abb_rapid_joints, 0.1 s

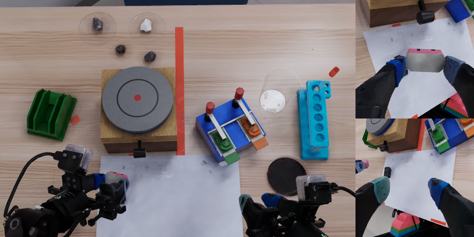R joints -55 26 10 127 53 13 -27, 168 -121 173, 67 50 -55, 16 -82 -55, 47. L joints 28 -14 -11 109 -41 -26 51, 215 125 111, 53 -52 -67, -30 -85 42, 44. Camera 29 10 901, 36 0 -93, -1 -100 0
T_ROB_R: MoveAbsJ [-54.9,25.7,10.0,126.6,53.3,13.0,-26.5], vmax, fine, tool0;
T_ROB_R: g_MoveTo 47.0;
T_ROB_L: MoveAbsJ [27.7,-13.6,-11.1,108.5,-40.5,-25.7,51.2], vmax, fine, tool0;
T_ROB_L: g_MoveTo 43.7;

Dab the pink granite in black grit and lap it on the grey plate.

T_ROB_R: MoveAbsJ [-43.7,28.2,7.0,123.1,70.9,4.3,-41.6], vmax, fine, tool0;
T_ROB_R: g_MoveTo 46.3;
T_ROB_L: MoveAbsJ [30.9,-14.4,-8.8,101.6,-43.4,-41.3,32.7], vmax, fine, tool0;
T_ROB_L: g_MoveTo 0.0;
